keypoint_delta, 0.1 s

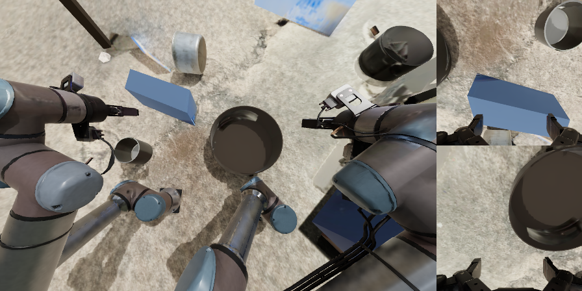R 331 414 195, 3 88 48, -100 4 -1, 88. L -372 415 250, 2 89 46, -100 -2 8, 88. Camera 837, -4 97 26, 100 4 0

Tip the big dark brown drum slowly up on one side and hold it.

R444564480471506514484514442
